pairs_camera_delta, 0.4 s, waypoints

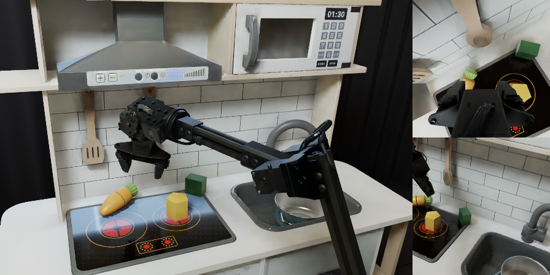R -119 57 707, -11 63 77, 98 20 -2, 50. Camera 480, 4 -93 -38

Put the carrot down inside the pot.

position x=-37 y=+9 z=+3 rotation rx=+0.3 ry=+16.3 rz=+9.4 grip=+1
